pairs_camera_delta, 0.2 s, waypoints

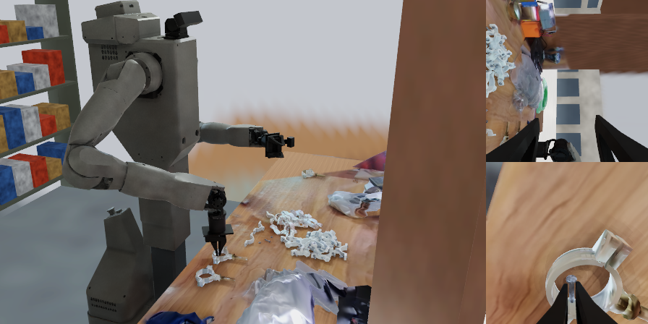R -86 315 1647, 1 94 34, 98 -7 16, 7. L 160 -47 1952, 39 31 -86, -1 -94 -34, 49. Camera 883, 0 -94 -34

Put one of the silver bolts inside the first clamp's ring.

R: position x=+0 y=-1 z=+1 rotation rx=+0.3 ry=+0.5 rz=+0.2 grip=+3 | L: position x=+0 y=+0 z=+0 rotation rx=-0.3 ry=+0.1 rz=+0.2 grip=+2
